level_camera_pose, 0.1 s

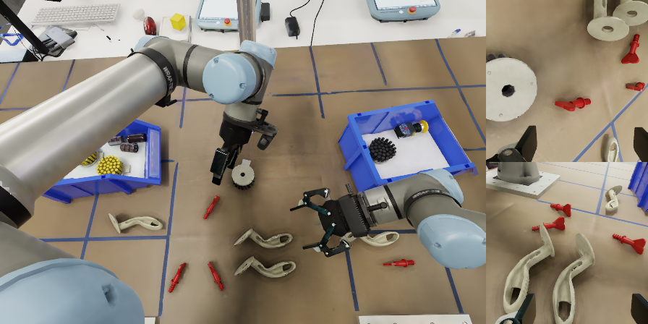R 98 607 90, -85 49 -17, -27 -13 95, 88. L -86 581 222, -31 77 -56, -28 -64 -72, 89. Camera 687, -5 91 41, 100 6 0
R524652272415549483473487595088 L479645305469577444472436428089

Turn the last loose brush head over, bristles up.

R528627288411536471467492594090 L481645307471582450427448456090
